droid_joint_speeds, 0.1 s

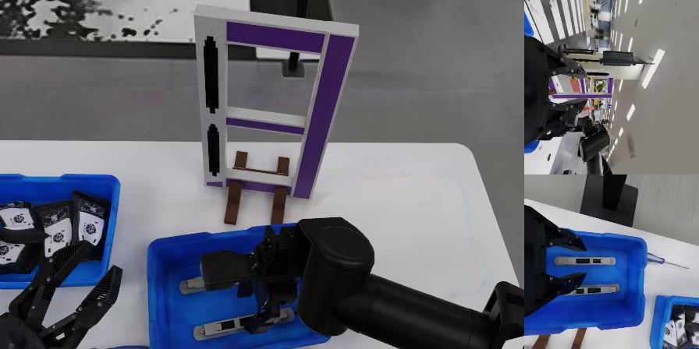R joints -56 -30 77 -98 6 51 66, 420 -33 73, -5 25 -97, 98 19 0, 53. L joints 26 22 5 -120 30 -15 -35, 406 171 330, 74 -62 26, -64 -77 0, 50. Camera 147 8 918, 55 -8 -83, -4 -100 6

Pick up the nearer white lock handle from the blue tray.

[0.12, 0.08, 0.01, 0.18, 0.00, -0.13, -0.11, 0.69, 0.00, 0.01, 0.00, 0.00, 0.00, 0.00, 0.00, 0.52]
